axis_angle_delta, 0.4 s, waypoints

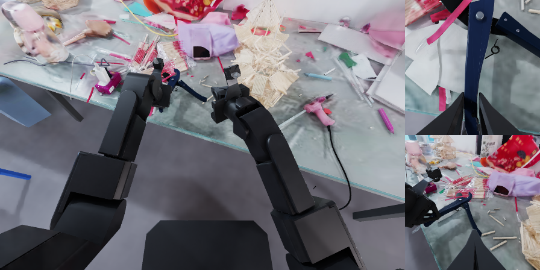R 577 -8 164, 84 48 -26, 50 -87 0, 0. L 631 161 60, 47 -10 -88, -19 -98 0, 18. Base. Camera 217 25 537, 50 0 -87, 0 -100 0

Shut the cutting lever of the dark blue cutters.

right position: 0.0 0.1 0.0; rotation: 0.33 0.71 -0.62 0.9
left position: -1.8 -0.8 0.2; rotation: 0.00 -0.07 -1.00 4.6; gripper: 0.0
base: 0.0 0.0 0.0
